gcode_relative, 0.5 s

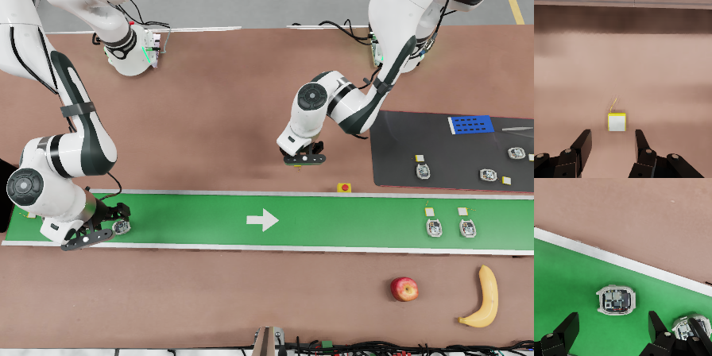R 669 -441 140, 0 0 -100, 32 -95 0, 77. L 430 116 60, 0 0 -100, 1 -100 0, 50. Camera 859 22 1055, -33 -1 -94, 0 100 -2

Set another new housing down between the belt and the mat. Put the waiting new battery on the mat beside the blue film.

T1 G91 G1 X0.2 Y0.3 Z-0.4 A0.0 B0.0 C0.0 S77.1
T2 G91 G1 X0.2 Y-0.5 Z-0.2 A0.0 B0.0 C0.0 S49.0
